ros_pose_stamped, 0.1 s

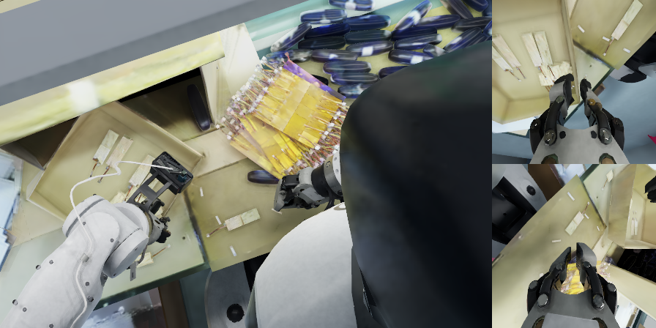R 192 36 81, 0 68 -73, 61 58 54, 9. L 238 263 119, 12 -18 -98, -86 -51 -1, 12. Camera 121 130 1076, 16 -6 -99, -34 -94 0
right_pose: {position: {x: 0.1918, y: 0.0356, z: 0.0813}, orientation: {x: -0.298, y: -0.881, z: -0.347, w: 0.120}}
right_gripper: {position: 0.0089}
left_pose: {position: {x: 0.2384, y: 0.2631, z: 0.1195}, orientation: {x: 0.863, y: -0.494, z: 0.098, w: 0.051}}
left_gripper: {position: 0.0116}

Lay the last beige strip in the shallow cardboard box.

right_pose: {position: {x: 0.1917, y: 0.0356, z: 0.0812}, orientation: {x: -0.299, y: -0.881, z: -0.347, w: 0.120}}
right_gripper: {position: 0.0093}
left_pose: {position: {x: 0.2186, y: 0.2351, z: 0.1174}, orientation: {x: 0.834, y: -0.541, z: 0.097, w: 0.060}}
